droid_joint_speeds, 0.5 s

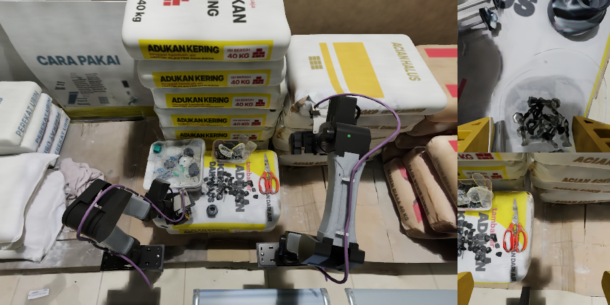R joints -13 76 97 -83 -5 -12, 273 -315 381, 47 -1 -88, 0 -100 2, 93. L joints -25 94 14 16 26 39, 183 109 23, 17 -55 -81, -94 -34 3, 54. Camera -113 -43 1036, 48 -3 -88, -2 -100 2

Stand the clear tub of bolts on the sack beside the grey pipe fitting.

[0.00, 0.00, 0.00, 0.00, 0.00, 0.00, 0.00, -0.01, 0.03, -0.02, 0.06, -0.01, -0.01, 0.47]
